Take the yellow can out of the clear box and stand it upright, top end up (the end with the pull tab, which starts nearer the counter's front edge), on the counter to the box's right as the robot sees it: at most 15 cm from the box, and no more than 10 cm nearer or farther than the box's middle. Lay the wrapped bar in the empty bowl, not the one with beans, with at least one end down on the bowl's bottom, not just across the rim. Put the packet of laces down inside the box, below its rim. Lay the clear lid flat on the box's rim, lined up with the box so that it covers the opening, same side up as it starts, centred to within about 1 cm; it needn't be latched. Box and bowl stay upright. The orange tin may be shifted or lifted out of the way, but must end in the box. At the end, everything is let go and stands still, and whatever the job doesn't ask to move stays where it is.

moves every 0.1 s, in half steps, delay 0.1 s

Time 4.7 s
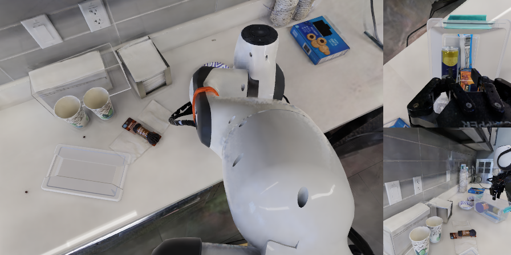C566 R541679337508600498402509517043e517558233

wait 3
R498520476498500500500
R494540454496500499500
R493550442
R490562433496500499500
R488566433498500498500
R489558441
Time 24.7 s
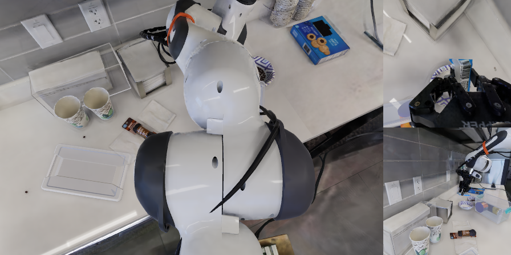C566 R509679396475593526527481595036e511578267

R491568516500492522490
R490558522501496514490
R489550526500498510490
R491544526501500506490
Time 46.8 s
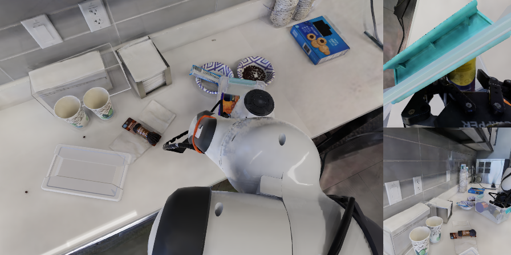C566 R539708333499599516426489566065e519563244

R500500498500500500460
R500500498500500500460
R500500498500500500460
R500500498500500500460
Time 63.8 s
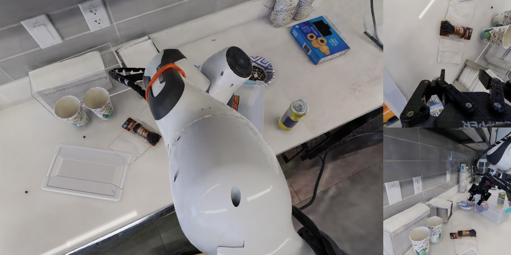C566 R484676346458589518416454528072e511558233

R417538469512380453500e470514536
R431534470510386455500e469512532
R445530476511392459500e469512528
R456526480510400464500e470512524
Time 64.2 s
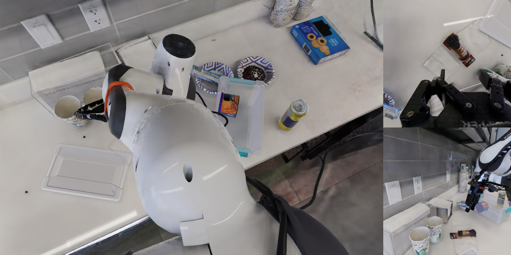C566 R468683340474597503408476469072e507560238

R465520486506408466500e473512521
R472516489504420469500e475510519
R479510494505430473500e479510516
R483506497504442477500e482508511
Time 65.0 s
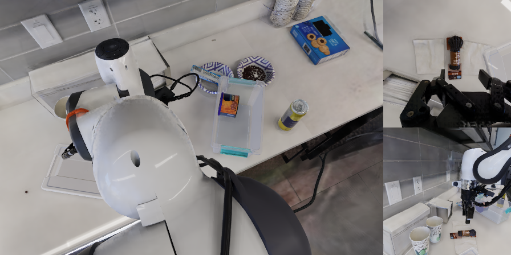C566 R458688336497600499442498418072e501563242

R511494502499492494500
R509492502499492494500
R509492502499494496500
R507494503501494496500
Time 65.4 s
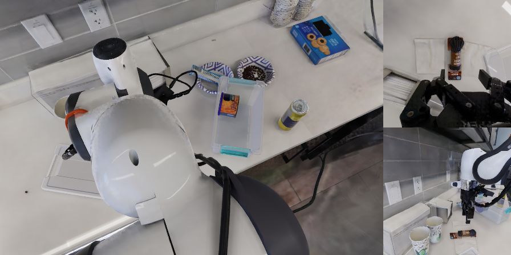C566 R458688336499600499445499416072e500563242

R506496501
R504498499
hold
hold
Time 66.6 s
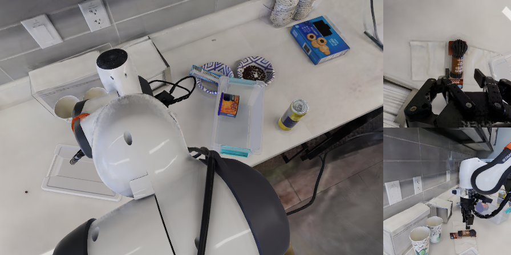C566 R459699335501600497448498415055e498566248

R497550505505502503500
R496540503505502503500
R498534502505502503500
R498528502505502503500
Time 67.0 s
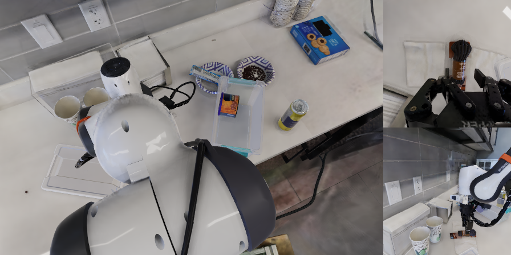C566 R459706336502600497448498415055e496569252

R498526502505502503500
R498526502505502503500
R496528503505502503500
R496524503505502503500
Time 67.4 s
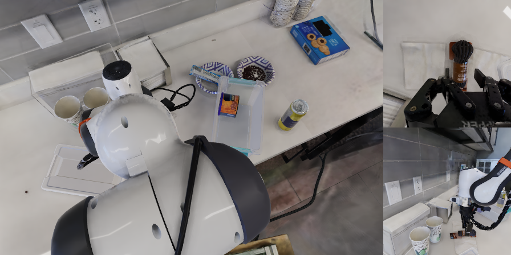C566 R459708336502600497448498415055e495570253

R498518502505502503500
R496512503505502503500
R496508503505502503500
R497506505505502503500
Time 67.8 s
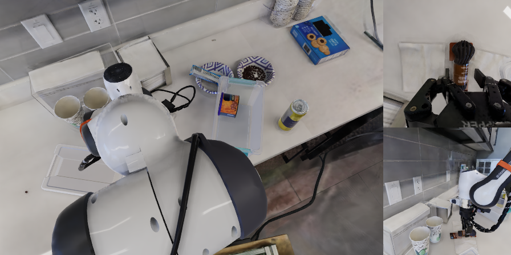C566 R459711335502600497448498415055e495570254

R497506505505502503500
R498506500
R500506498
R501504496
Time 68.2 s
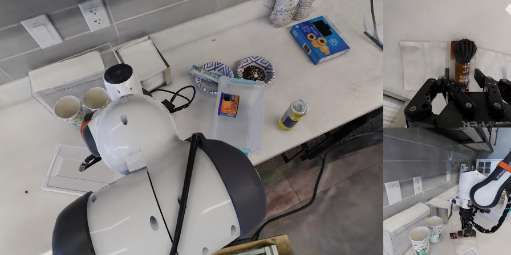C566 R458711336501600499448499415055e495571254

hold
hold
hold
hold
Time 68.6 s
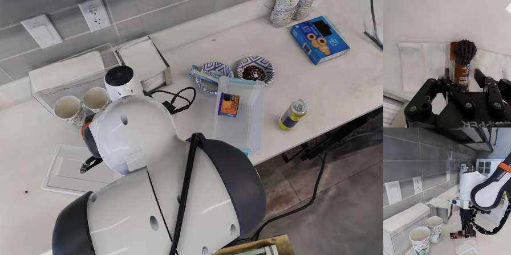C566 R458712336501600499448500415055e495571255

R500498500500502500460
R500498500500502500460
R500498500500502500460
R500498500500502500460
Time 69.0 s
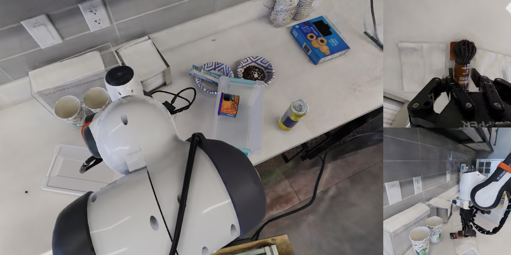C566 R458712336500600499447499415038e495571255

R500498500500500500467
R500498500500500500467
R500498500500500500468
hold
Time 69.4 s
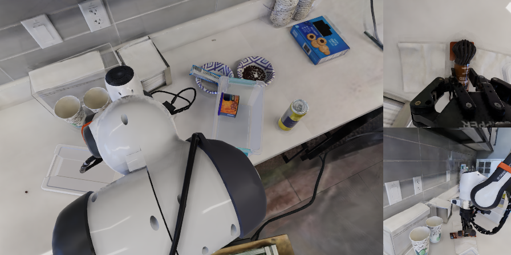C566 R458712336500600499447500415033e495570254

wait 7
R498464498
R498432498
R518396497500506498490
R537372493499512496490
R561360491499518494490
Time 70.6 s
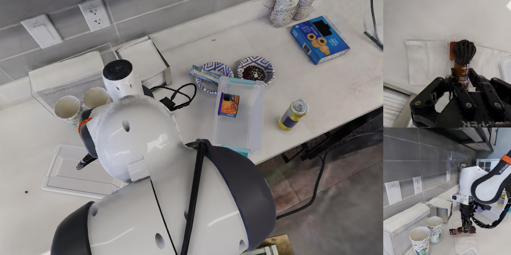C566 R459704337500600500445500416032e497568250

R579358487501524492490
R593366485500526490490
R600374482500528490490
R602402481500528490490
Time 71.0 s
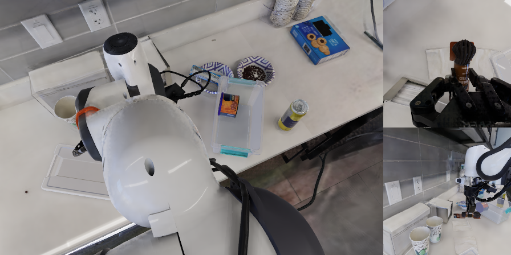C566 R468682338502600501435502424032e503561239

R600428482502530487490
R598450482500528488490
R570474483498520490490
R572486485498520490490
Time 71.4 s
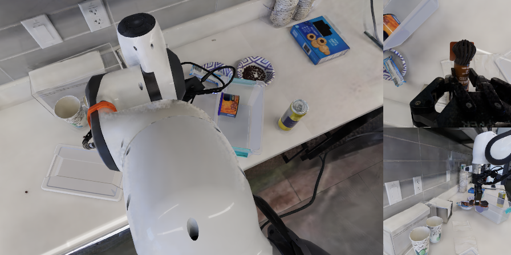C566 R482670337505600503425506434032e509558230

R581494487500524490490
R596496489500528488490
R577496488500520490490
R579496489501522492490
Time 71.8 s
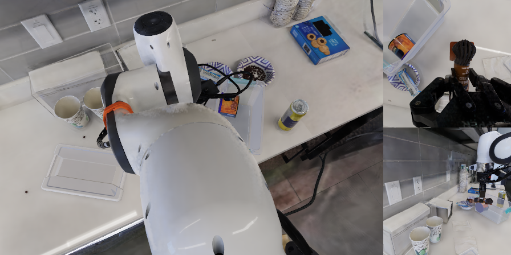C566 R493669337509600503418509444032e511557227

R581496489501524492490
R594498489502528489490
R575498490500520490490
R577498490500522490490
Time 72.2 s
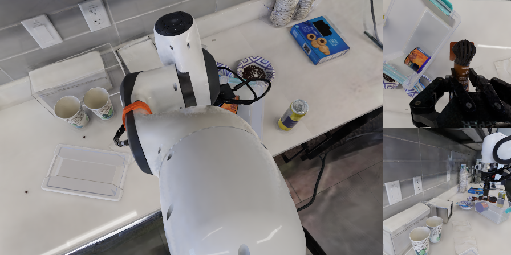C566 R503669337512599502412512454032e512557226

R582498491500524490490
R594498491502528489490
R574498491501520492490
R578498492501522492490
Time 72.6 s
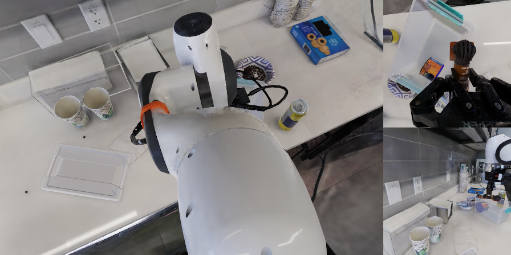C566 R516669337516599502407515467032e514557225

R580498491501524492490
R592498493502528489490
R574498494501520492490
R576502494500522490490
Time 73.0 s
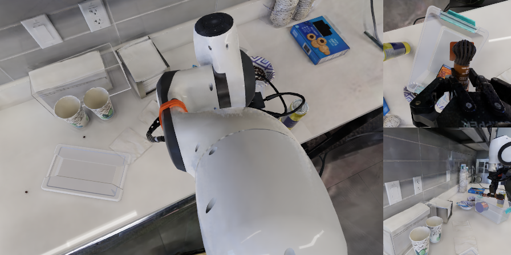C566 R528669336519598501404518479032e515557225

R581506497502526489490
R587510498502528487490
R579530500502530487490
R564548505502530487490
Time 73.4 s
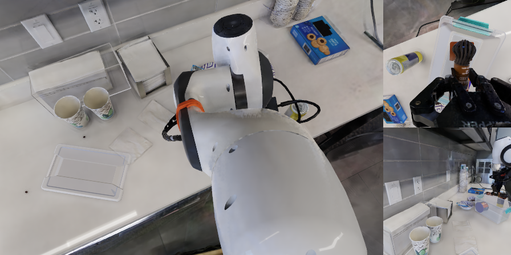C566 R539669335522598499403522493032e517557225

R546558508502528489490
R530552511501518492490
R520546511501514492490
R514540512501510492490
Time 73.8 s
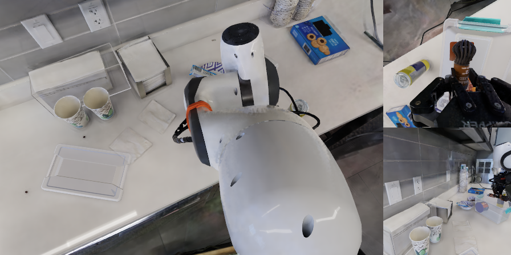C566 R545674334524597497403525506032e517557229

R512536512501510494490
R510534510501508494490
R510532508501506494490
R510530508501506494490
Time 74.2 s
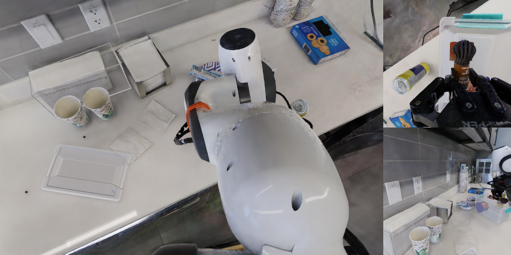C566 R545679335526597496404526512032e517558232

R510528508501504494490
R510528508501504494490
R509522506499502494490
R509518506
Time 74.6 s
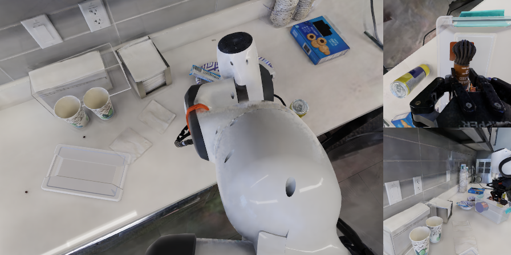C566 R546681335526596496405527515032e516559234

R510512508
R508510509
R508508509
R508508509
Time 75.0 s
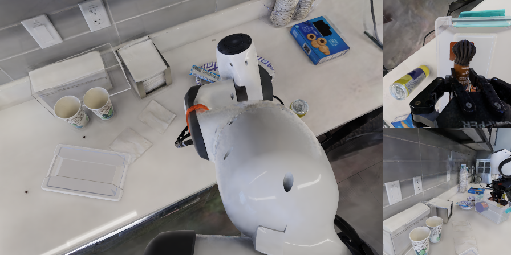C566 R546683334527596495405527516032e516559235

R508508509
R505506507
R503502508
R501500506
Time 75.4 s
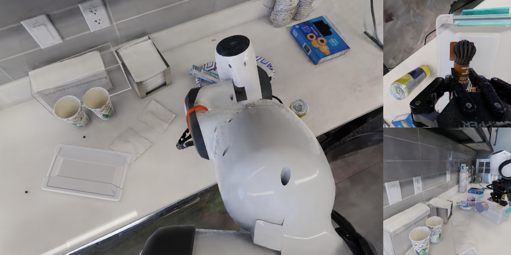C566 R547684335528596495405529515032e516559236

R501498506
hold
hold
hold
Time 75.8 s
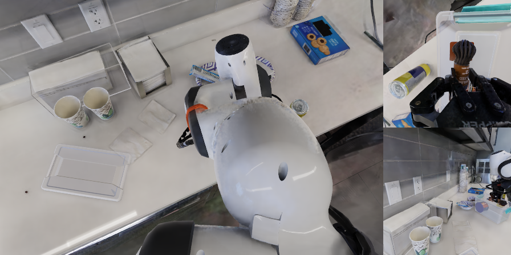C566 R547684336529596495406529515032e516560237

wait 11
R499522496
R498546498
R498568498
R496582503
R498584502
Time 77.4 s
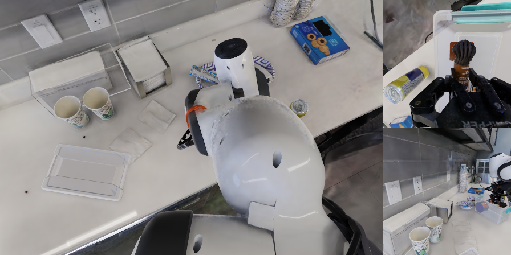C566 R547689335529596494406529515032e516561240

R501576504
R501560504
R501546504
R501536504
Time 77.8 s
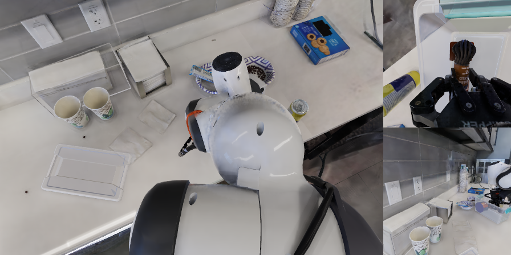C566 R546699335529596493406529515032e515564247

R501530504
R501524504
R501522504
R501522504
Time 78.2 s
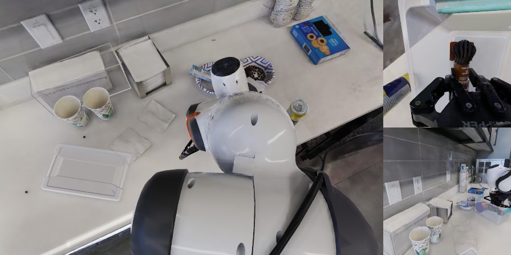C566 R546704335529596493406530515032e515565250

R501522504
R503522504
R502518502
R502512502
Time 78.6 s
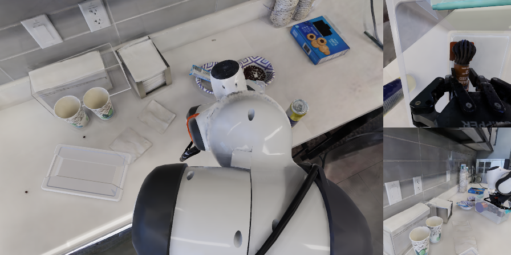C566 R546707335529596493406530515032e515566252

R501506504
R501502504
R501502504
hold
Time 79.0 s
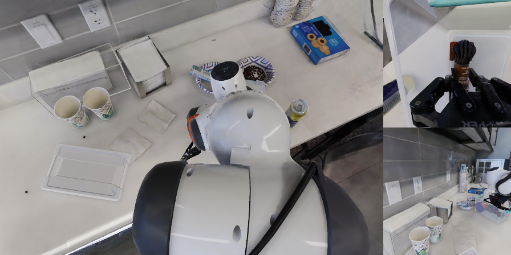C566 R546708336529596494406529515032e514567253

hold
hold
hold
hold
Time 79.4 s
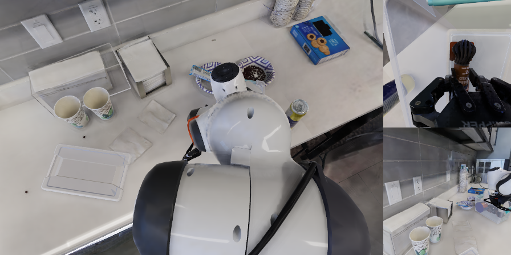C566 R546708336529596495406529515032e515567253

hold
hold
R500498500500500500514
R498498500500500500507
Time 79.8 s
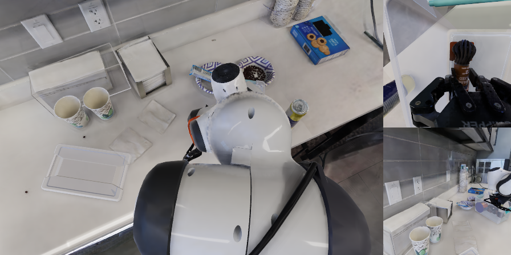C566 R547708336529596495406529515032e515567252

R498498500500500500507
hold
hold
hold
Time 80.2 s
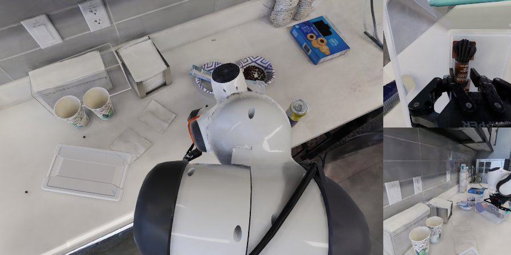C566 R546708336529596495406529515039e515567252

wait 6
R500474500
R500450500
R498422498501500504500
R495402495499500506500
R486384492499498516500
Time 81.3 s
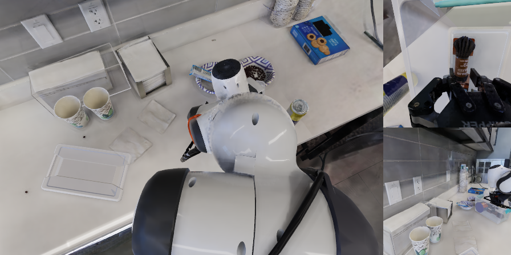C566 R546702337529596497406529516039e515565249

R478374490499498527500
R472370491500498533500
R470368491501496536500
R466372494501496536500
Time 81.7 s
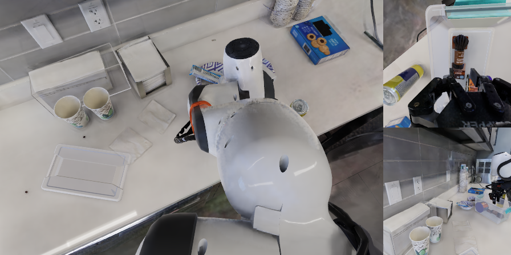C566 R544684337518598499403518518039e517560237

R464374494501494536500
R471414495499494527500
R479452498499494518500
R485486497496496511500
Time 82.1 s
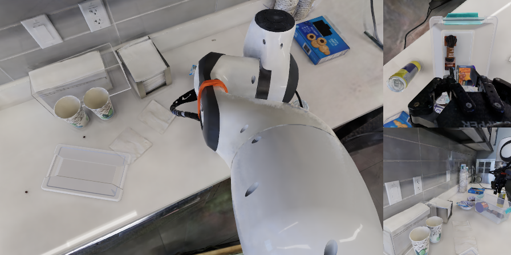C566 R541667337504600501402504518039e518557227

R489504498496496509500
R491508498495496507500
R492506499495496507500
R494506501497496505500
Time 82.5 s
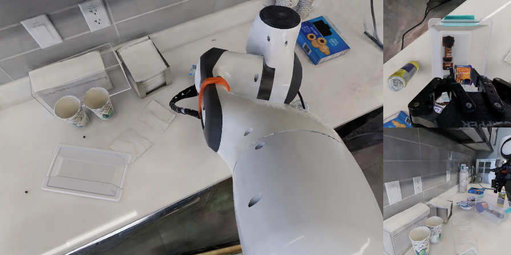C566 R540665336502600501402502517039e518557225

R499504504
R503502506
R503500506
R503498504
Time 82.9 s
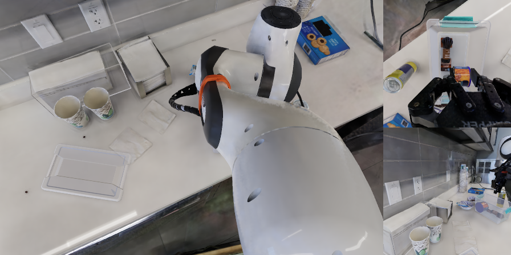C566 R539666336500600500401500516039e518557226

hold
hold
hold
hold
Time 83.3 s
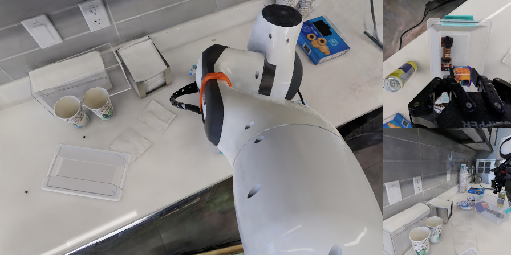C566 R540666337500600500401500516039e518557227

hold
R480502502500494500500e498500500
R426510509500478500500e491500504
R348520514500452500500e479500508
R257534508500426500500e467502510
R299532502500440500500e473502507
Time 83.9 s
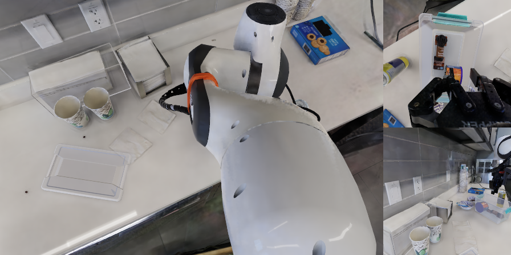C566 R528667338500600499400500501039e516557227

R259540481502426500500e467502506
R223546451504408499500e462502501
R286538456504426501500e471500497
R247544416504414501500e464500492
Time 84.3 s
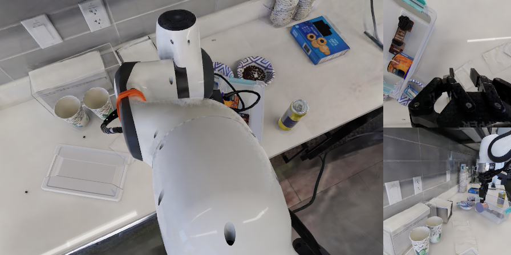C566 R489671335501600497408500462039e510557229

R231548377505398503500e461500487
R298538399507422503500e471500487
R288540362507416503500e468500481
R300540340505410503500e469500477
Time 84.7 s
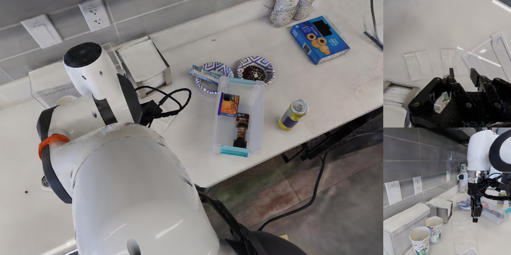C566 R450677318502600497434499425039e504558228

R306540320505406503500e469500475
R336538327505416505500e473500474
R391528372505440505500e484500481
R451518434505466505500e496498489
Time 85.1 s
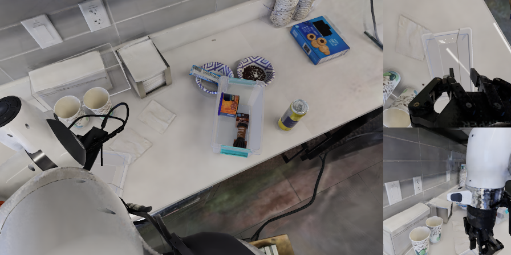C566 R421682291502600498474498403039e499558225

R489510482505486505500
R503506506505494505500
R506506509505498505500
R503506506505498503500
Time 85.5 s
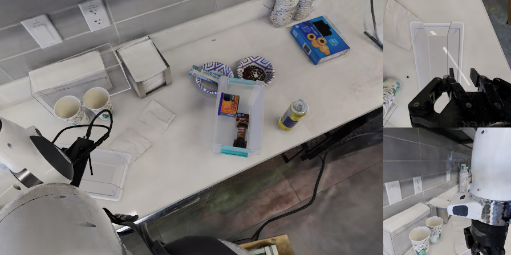C566 R417683285502600498484498401039e497558224

R500506500
R500504498
hold
hold
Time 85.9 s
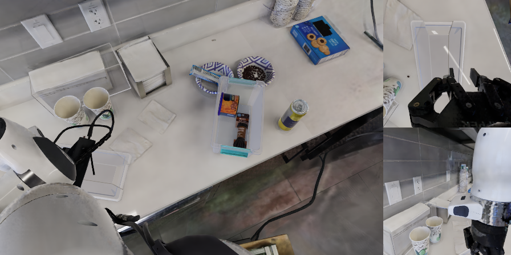C566 R417684286501600499484499401039e498558224

R504496501
R504496501
R504496501
R504496501
R504496499
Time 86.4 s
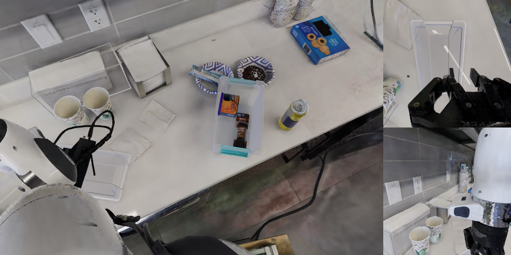C566 R417684286501600499485499401039e498558224

R502496500
hold
hold
hold
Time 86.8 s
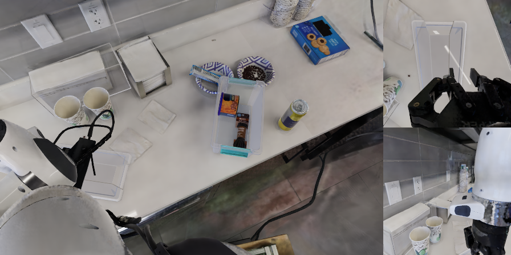C566 R417684286501600500485500401039e498558223

hold
hold
R492530499498502500527
R484558499498502500527
R478570500498502500524
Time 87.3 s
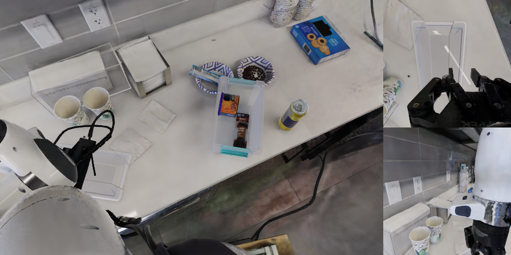C566 R417684286501600500485500401047e498558224

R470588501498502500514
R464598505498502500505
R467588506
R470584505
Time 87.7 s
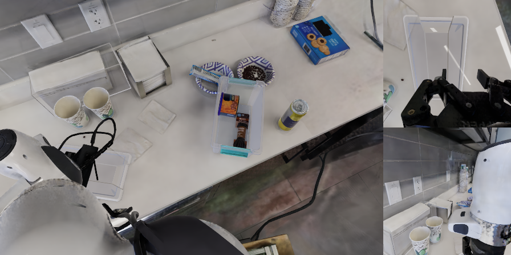C566 R415695285500600500485500401066e493560229

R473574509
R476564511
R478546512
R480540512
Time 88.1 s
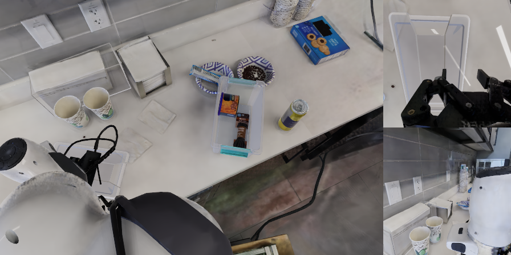C566 R414704284501600499485499401066e488563234

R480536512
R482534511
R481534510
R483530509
